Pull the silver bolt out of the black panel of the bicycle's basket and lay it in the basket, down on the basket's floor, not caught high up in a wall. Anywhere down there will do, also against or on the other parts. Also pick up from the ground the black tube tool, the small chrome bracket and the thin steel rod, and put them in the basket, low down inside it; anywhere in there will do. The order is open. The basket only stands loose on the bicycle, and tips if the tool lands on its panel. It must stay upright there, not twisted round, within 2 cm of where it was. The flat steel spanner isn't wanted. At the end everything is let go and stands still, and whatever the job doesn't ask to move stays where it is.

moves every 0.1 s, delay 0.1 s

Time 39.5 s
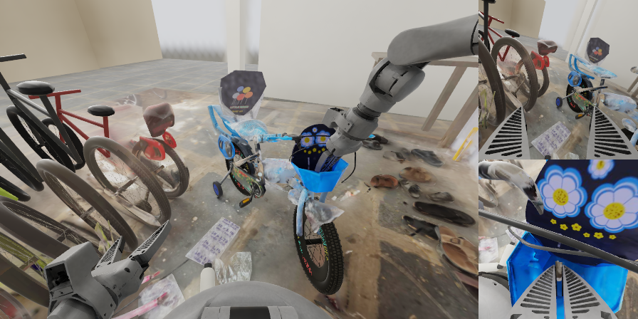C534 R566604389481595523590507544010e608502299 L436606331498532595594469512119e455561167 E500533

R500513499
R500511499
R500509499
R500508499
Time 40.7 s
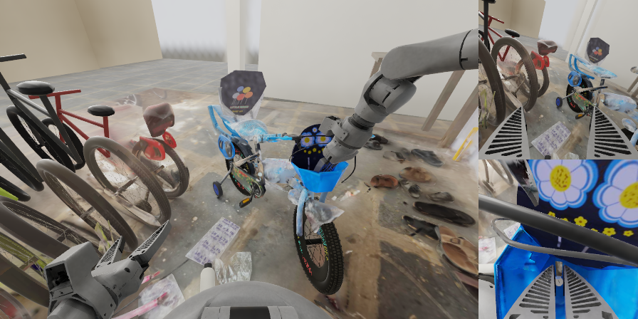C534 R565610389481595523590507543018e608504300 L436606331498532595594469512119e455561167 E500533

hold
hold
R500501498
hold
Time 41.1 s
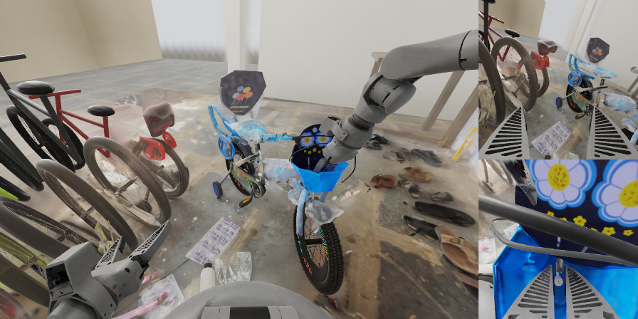C534 R565610389481595523590507543020e608504300 L436606331498532595594469512119e455561167 E500533

hold
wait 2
R501488499
R502477498
R502465498
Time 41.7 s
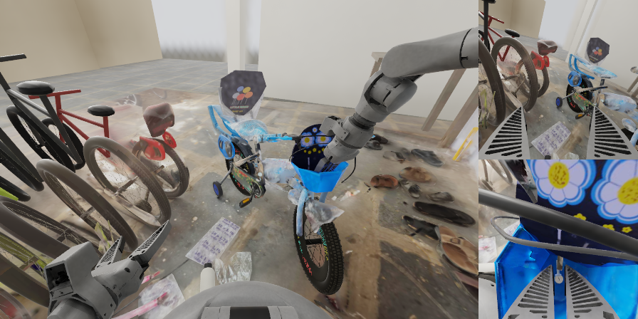C534 R566608388482596522590507542020e608503300 L436606331498532595594469512119e455561167 E500533

R501459498
R501456499
R501456499
R502456491502499499500
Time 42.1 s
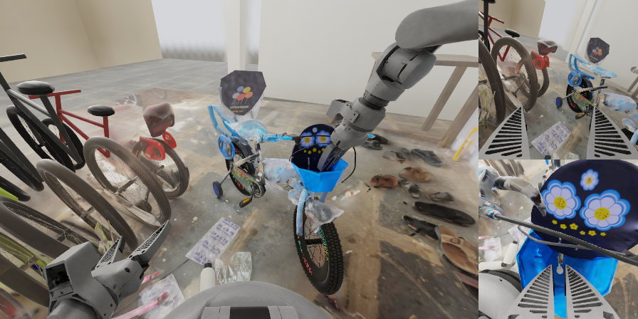C534 R567594386481596522590508542020e608497297 L436606331498532595594469512119e455561167 E500533

R504456484502498498500
R505463468502496498500
R506470456503494497500
R508482448502492496500e522486455
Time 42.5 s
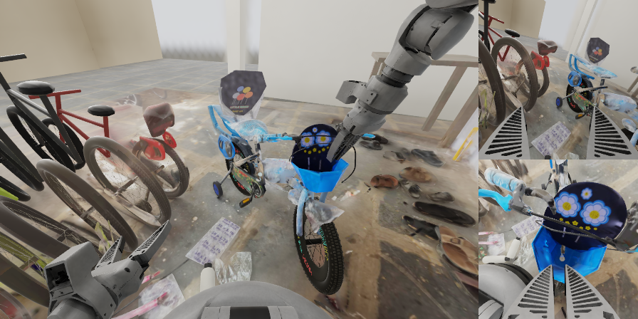C534 R568581379483596522589505545020e610491291 L436606331498532595594469512119e455561167 E500533

R507491447501490496500e520491456
R508511455500488495513
R509531459498487494513
R510547462495488494517
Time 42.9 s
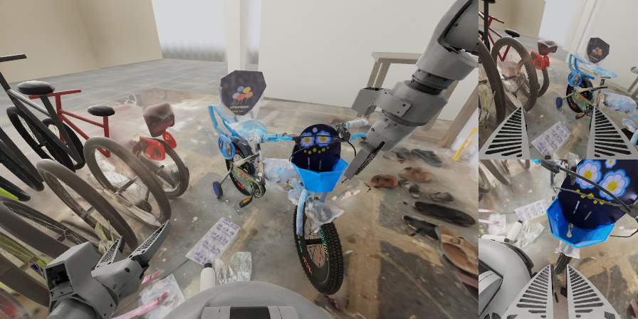C534 R573583356488597519581499558028e619490276 L436606331498532595594469512119e455561167 E500533

R509552466495488494511e507510495
R508555468494488494516e504509498
R506550472496487494511
R507555469494488494516
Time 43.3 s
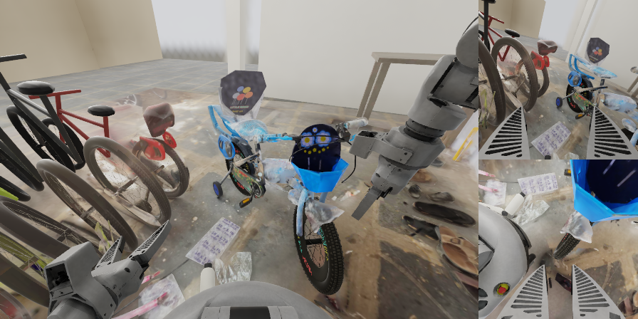C534 R578604341495599510570496571049e622496274 L436606331498532595594469512119e455561167 E500533

R507556469494488494511
R509558470494488494516
R508558469495488495512
R508559471495488495517e503531511
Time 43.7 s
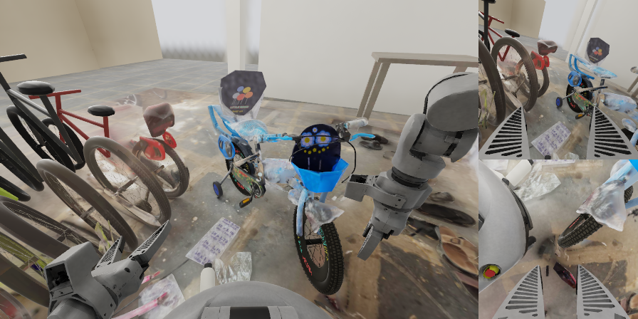C534 R583626329504600502558496582068e623503277 L436606331498532595594469512119e455561167 E500533

R507560473495488496512e503535512
R508564470495489497512
R506564473496489498507
R506564477497489500500
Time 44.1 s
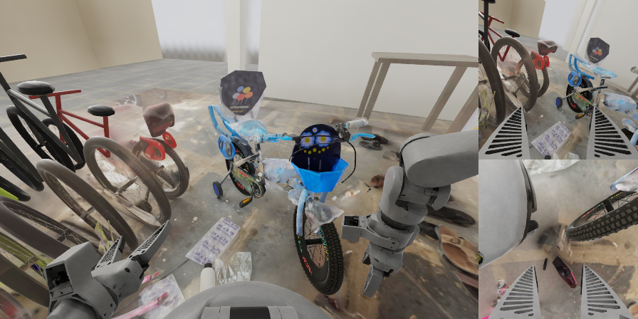C534 R587650320510599498544498590086e623515282 L436606331498532595594469512119e455561167 E500533

R508565480498489501500e502541501
R506565484499490502500e503545496
R505567480498492503500
R504568484498491504500
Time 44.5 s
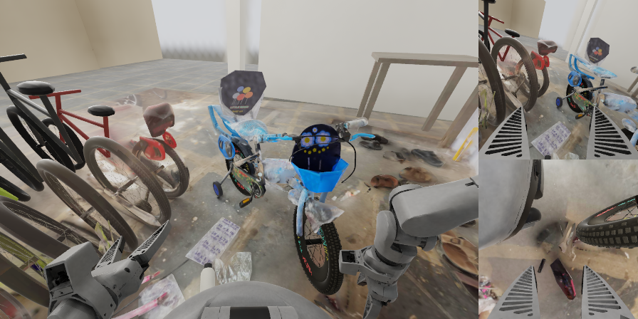C534 R591672315511599498531498595088e623527284 L436606331498532595594469512119e455561167 E500533

R504567489500490504500
R500564492500491504500e494543500
R497562494500492504500e492546499
R496559488498494503500
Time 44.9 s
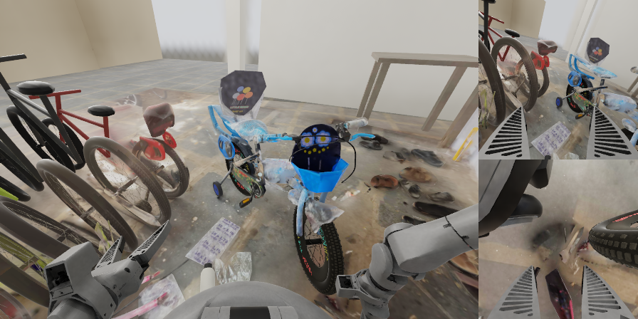C534 R593700314506600501517498598088e620543286 L436606331498532595594469512119e455561167 E500533

R492554492499494503500
R487550500500494503500
R486549501500494503500
R484548503500494503500
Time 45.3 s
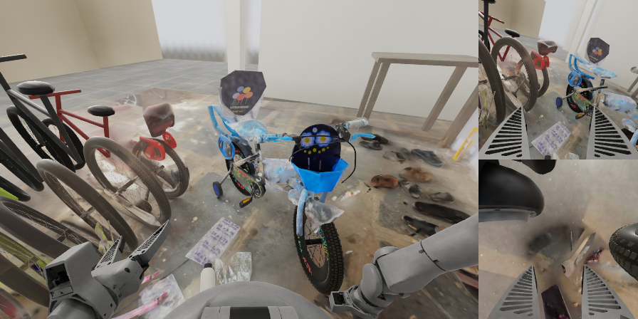C534 R591721314503600501511499599088e614558288 L436606331498532595594469512119e455561167 E500533

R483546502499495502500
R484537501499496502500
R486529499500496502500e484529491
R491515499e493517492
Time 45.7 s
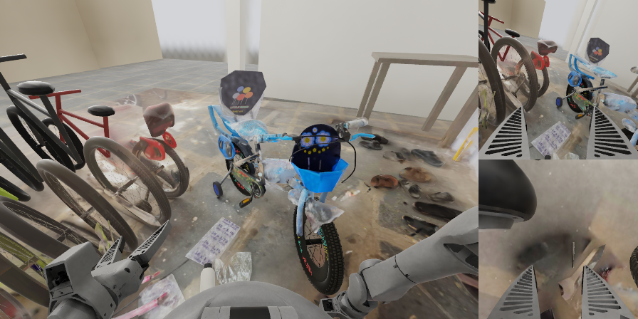C534 R586736316500600501505499600088e605571289 L436606331498532595594469512119e455561167 E500533

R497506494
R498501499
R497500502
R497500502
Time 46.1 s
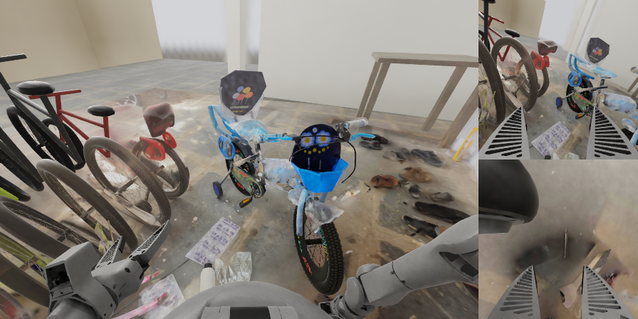C534 R585739315500600500504500600088e604575287 L436606331498532595594469512119e455561167 E500533

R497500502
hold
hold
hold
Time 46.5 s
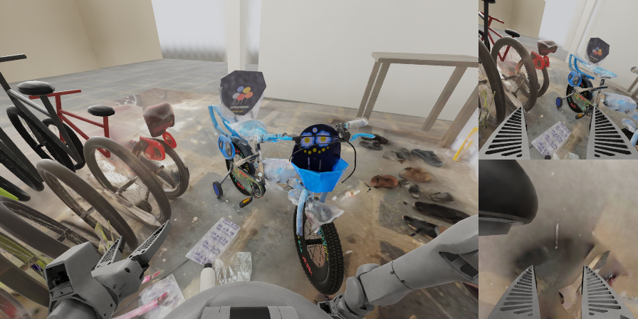C534 R585739315500600501504499600088e604575287 L436606331498532595594469512119e455561167 E500533

hold
B497501500
B492501500
B487501500
B482501500
B480500500
B478499500
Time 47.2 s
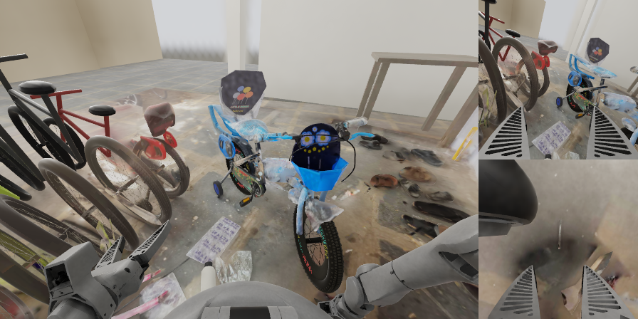C533 R590741314500600501503499600088e609576286 L442608328498532595594469513119e460562165 E500533

B478499500
B478499500
B478499500
B483499500
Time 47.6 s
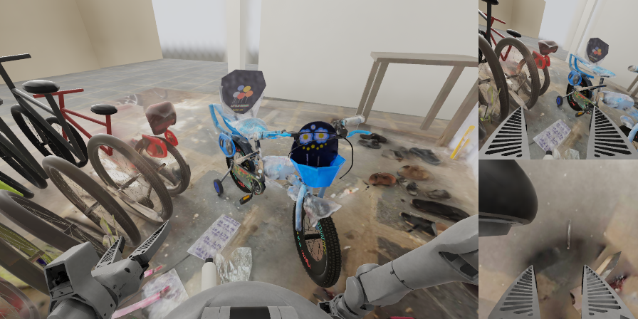C534 R588741313500600501504499600088e607577285 L440608329499532595594469512119e458563166 E500533

B487499500
B492499500
hold
hold
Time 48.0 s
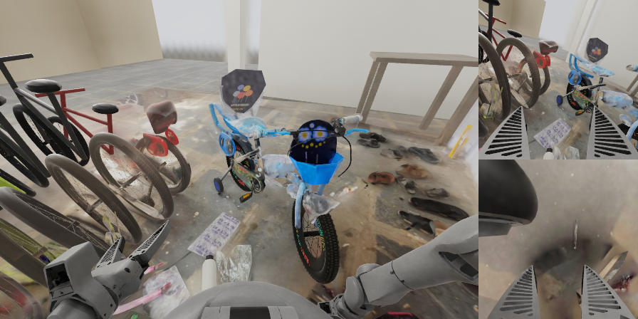C534 R589738314500600501504499600088e608573286 L441605330499532595594469512119e458559167 E500533

hold
hold
R491500506500501500479
R482501512500502500479
R474502517499503499461
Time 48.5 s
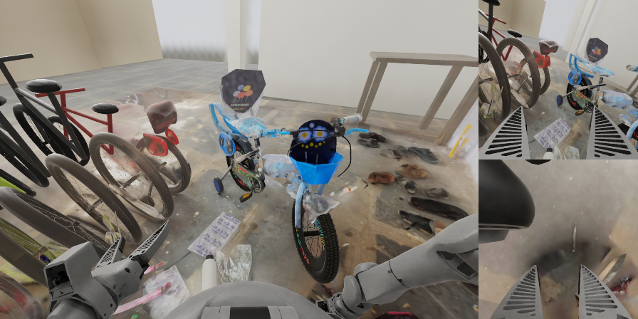C534 R586738316499600501504499600070e606574287 L441605330499532595594469512119e458559167 E500533

R471502519499503499472
R472502518500502500468
R477502514500502500483
R489506506499501499492
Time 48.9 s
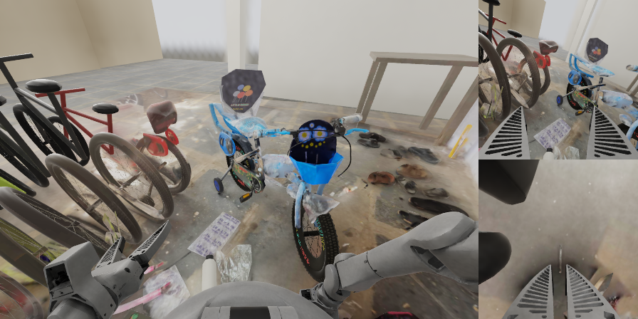C534 R575738324499600501508499600018e599578290 L441605330499532595594469512119e458559167 E500533

R498509501
R501511498
R499511498
R499511498
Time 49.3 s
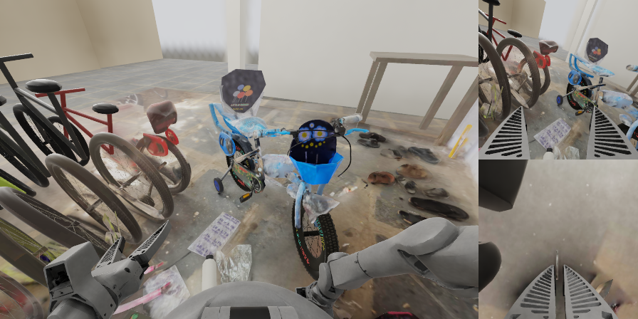C534 R573741325500600500508500600014e595581290 L441605330499532595594469512119e458559167 E500533

R499510498
R499507498
R499505498
R500504499
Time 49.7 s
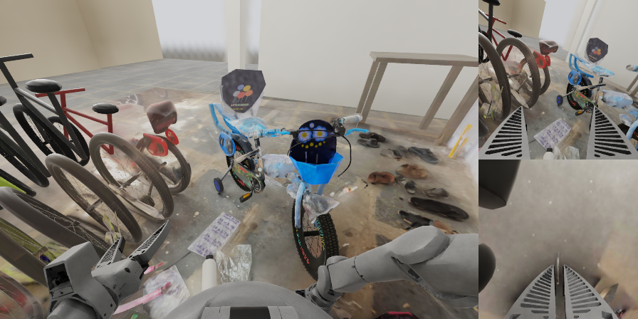C534 R573745325500600500508500600014e592584288 L441605330499532595594469512119e458559167 E500533

R500503500
R500502500
R499501500
hold
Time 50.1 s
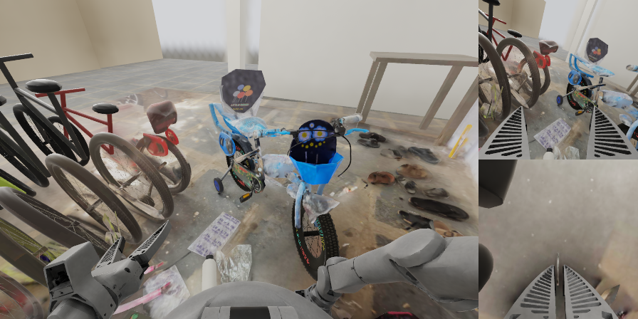C534 R573746325500600500508500600014e591585288 L441605330499532595594469512119e458559167 E500533

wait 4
R499499499
hold
hold
R503500502
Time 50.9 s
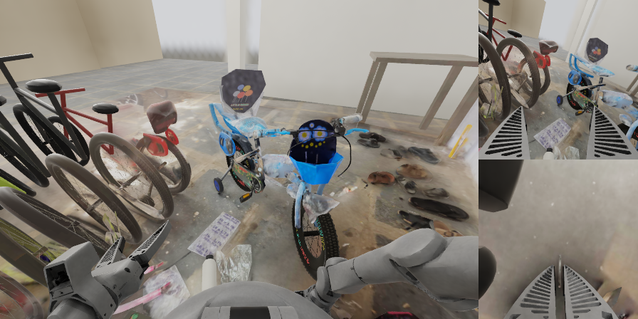C534 R572746324499600499508501600014e591585288 L441605330499532595594469512119e458559167 E500533

R504500502
R503500502
R502500501
hold
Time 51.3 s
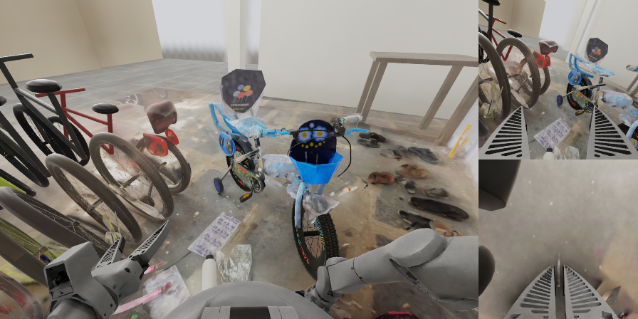C534 R572746325499600500508500600014e591585288 L441605330499532595594469512119e458559167 E500533

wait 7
R500500500500500500495
R500500500500500500495
hold
hold
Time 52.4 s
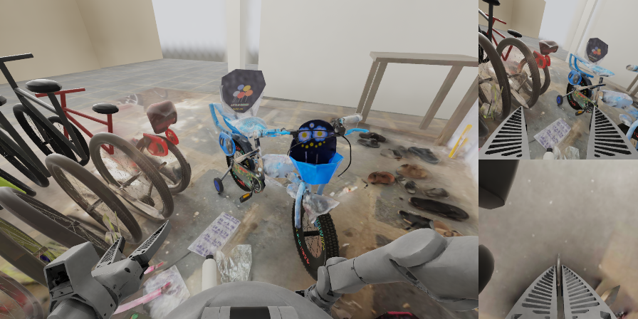C534 R573746325500600500508500600008e591585288 L441605330499532595594469512119e458559167 E500533

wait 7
R500501500
hold
R499501498
R498501497
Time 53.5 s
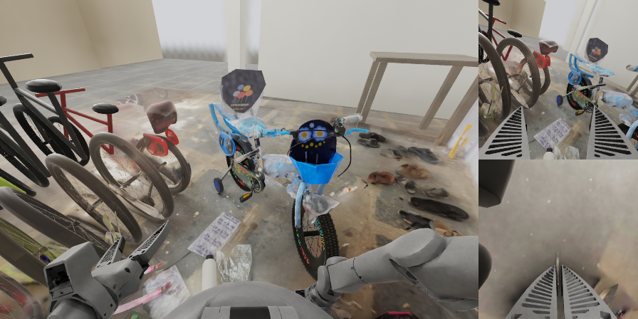C534 R573745326500600500508500600008e591585288 L441605330499532595594469512119e458559167 E500533

R498501498
hold
R499500500500500500495
R499500500500500500495
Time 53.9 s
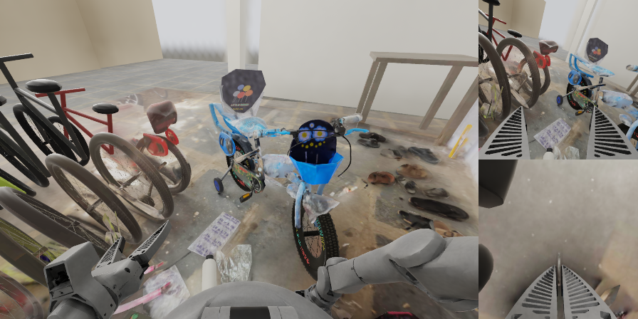C534 R573746325500600500508500600006e591585288 L441605330499532595594469512119e458559167 E500533

hold
hold
hold
R500500500500500500508
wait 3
R500491500
R500482500
R502473505501501500500
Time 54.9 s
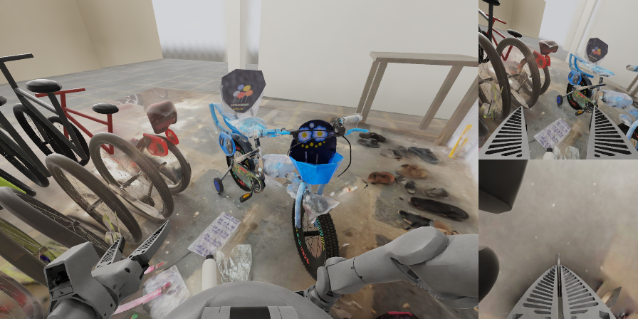C534 R572744324499600499508501600003e593583289 L441605330499532595594469512119e458559167 E500533

R501468508501502499500
R494460512500504498500
R488453516500506498500
R485447520501507498500
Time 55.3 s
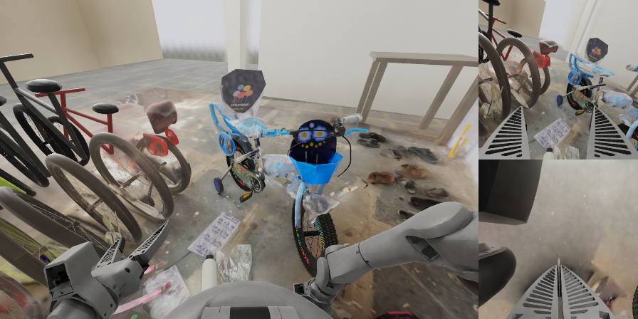C534 R569731325501600499512501599003e599573294 L441605330499532595594469512119e458559167 E500533

R487444521501507497500e511475511
R491442520500506497500e512476508
R498443514499506497500
R501442514500506498500
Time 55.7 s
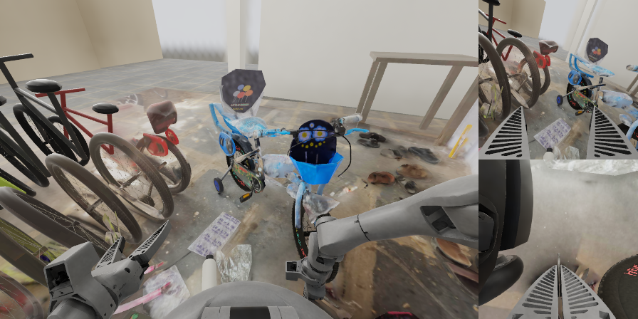C534 R563709331504600498521501598003e603563299 L441605330499532595594469512119e458559167 E500533

R502441517501506498500
R505441517501505498500
R505440518501505498500
R505440517500505498500e508474504
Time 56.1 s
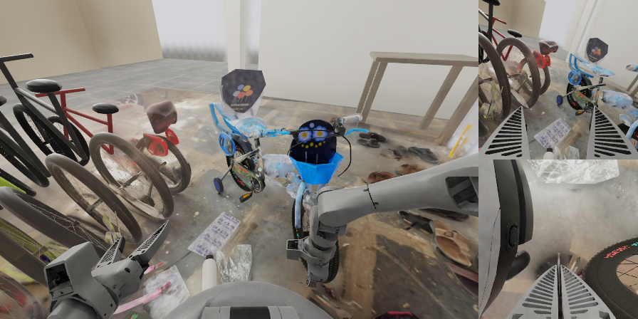C534 R563687335506600497529501596003e607552302 L441605330499532595594469512119e458559167 E500533

R504440516500505498500e506474504
R505442513500506498500
R505441515501506498500
R505441516502506499500
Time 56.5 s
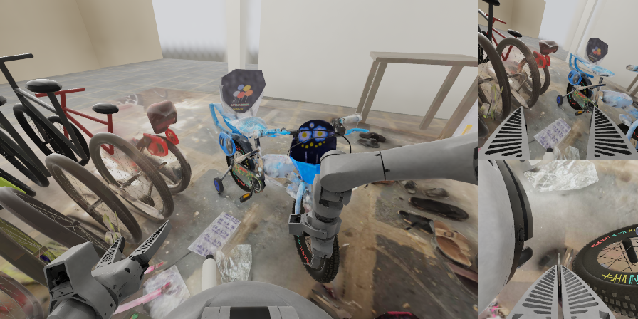C534 R564666339508600496535501594003e609543303 L441605330499532595594469512119e458559167 E500533

R505441516502506500500
R506441517502507501500e505461500
R506441518503508501500e505460499
R505439525505509502500
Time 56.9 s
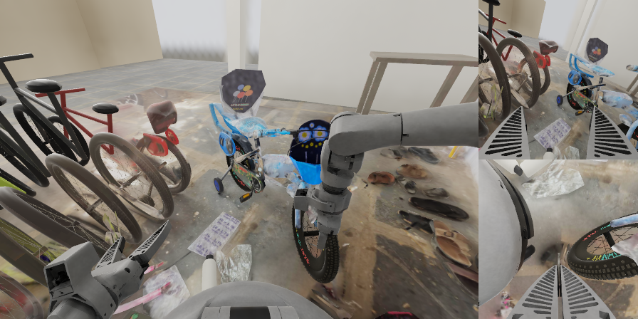C534 R566641344507600496544501590003e612529304 L441605330499532595594469512119e458559167 E500533

R507440524505509503500
R507440523505510504500
R507440523505511504500e504457488
R507440525506511505500
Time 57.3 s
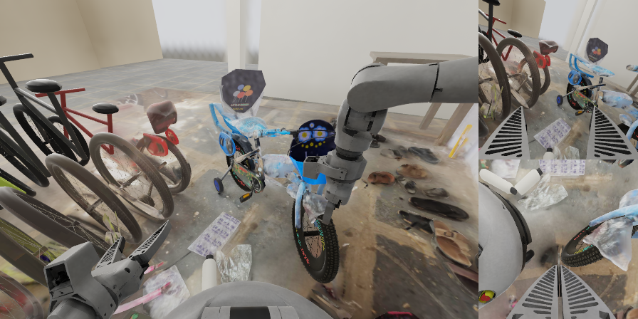C534 R568619351503600499556499583003e614515301 L441605330499532595594469512119e458559167 E500533

R504438528508511506500
R506441525507512506500e504466483
R509441526508513506500
R505439528509512507500
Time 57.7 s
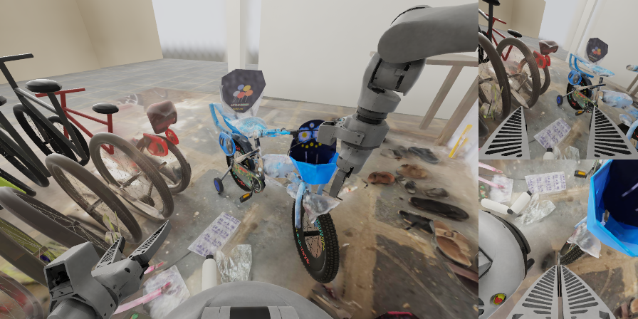C534 R570597359496600507569498573003e615502295 L441605330499532595594469512119e458559167 E500533

R508441525508512507500
R508443526507513507500
R508443530507514507500e493472489
R506465535505512506500
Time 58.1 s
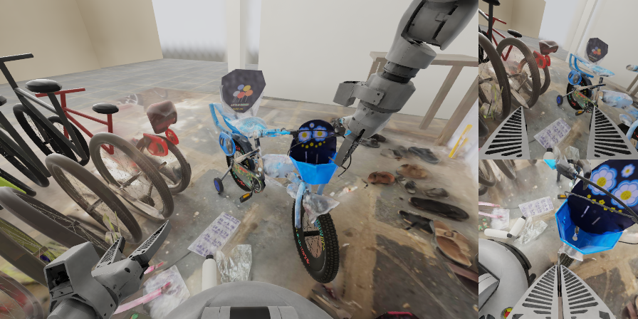C534 R573576369488598517581499559003e615493291 L441605330499532595594469512119e458559167 E500533

R501484541505510506500
R499500530502507505500
R499512527500506503500e487497512
R496520528500505503500e484498515
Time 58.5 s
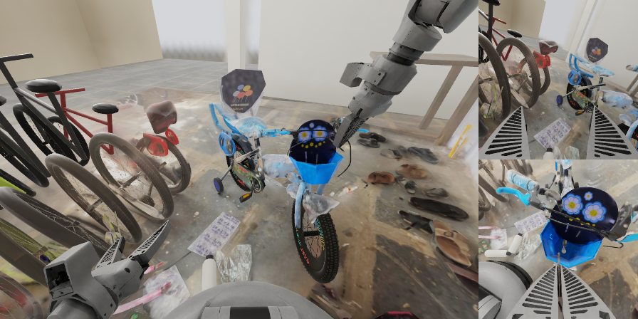C534 R574571381484596523588504548003e611490293 L441605330499532595594469512119e458559167 E500533

R497516527501503501500
R497521523500502502500
R497528523499503502500
R499523518e488507513
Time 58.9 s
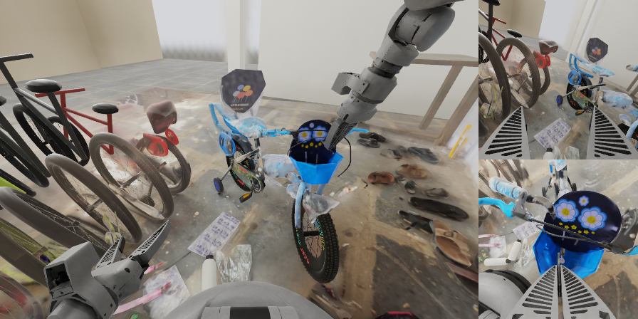C534 R573579391482596523590506543003e607491299 L441605330499532595594469512119e458559167 E500533

R497525511e493505508
R497529510
R498535507
R498535503
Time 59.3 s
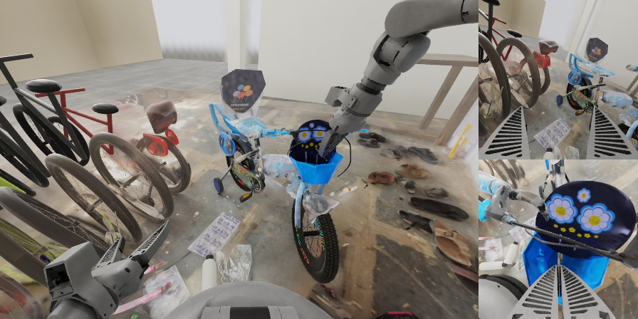C534 R572588395482596523590507542003e604495302 L441605330499532595594469512119e458559167 E500533

R499522501
R500518501
R500518502
R500519502
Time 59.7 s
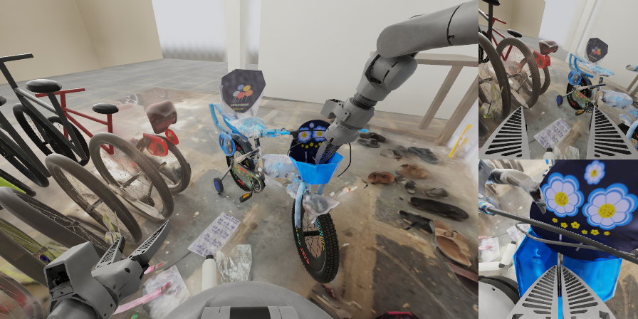C534 R571599396482596523590507542003e605499304 L441605330499532595594469512119e458559167 E500533

R500516501
R500513501
R500510501
R500509501
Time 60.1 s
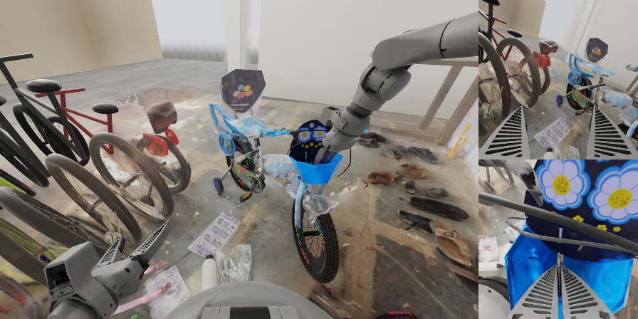C534 R571604396482596523590507542003e606502304 L441605330499532595594469512119e458559167 E500533

R500507501
R501506501
R501506502
R501506502
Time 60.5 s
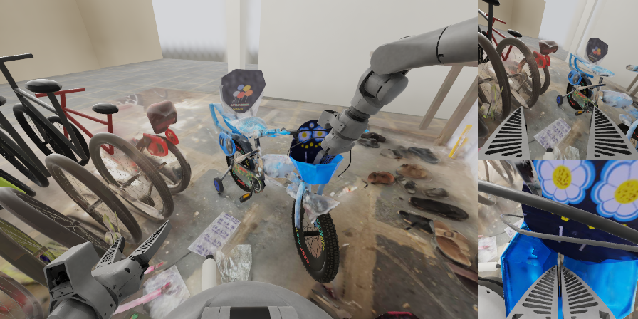C534 R571606396482596523590507542003e606503305 L441605330499532595594469512119e458559167 E500533

R501506502
R501503502
R501501501
R501500501500500500514
